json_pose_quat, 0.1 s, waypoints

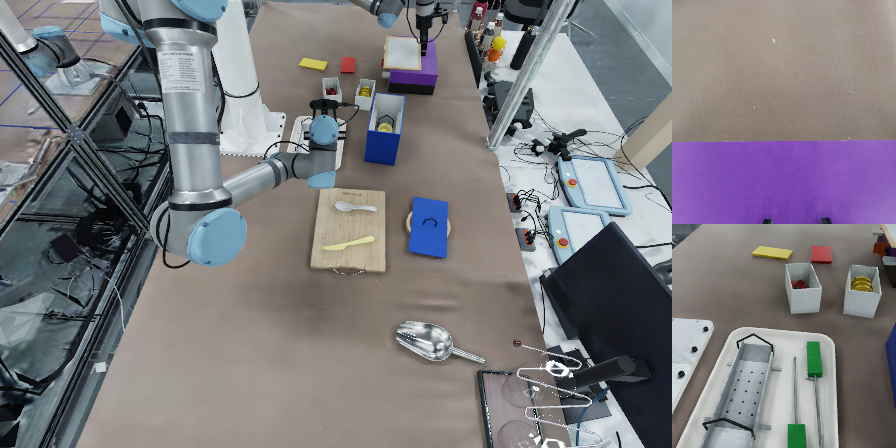R 323 -197 176, -7 70 -71, 100 9 -1, 45. L 725 488 121, 17 -1 -99, -6 -100 0, 36. Camera 419 -1121 994, -3 57 -82, 100 7 1
{"right": {"position": [0.323, -0.197, 0.176], "rotation": [0.282, -0.625, -0.682, -0.255], "gripper": 0.045}, "left": {"position": [0.725, 0.488, 0.121], "rotation": [0.002, 0.996, -0.028, 0.087], "gripper": 0.036}}

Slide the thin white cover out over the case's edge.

{"left": {"position": [0.718, 0.489, 0.119], "rotation": [0.003, 0.996, -0.025, 0.086]}}
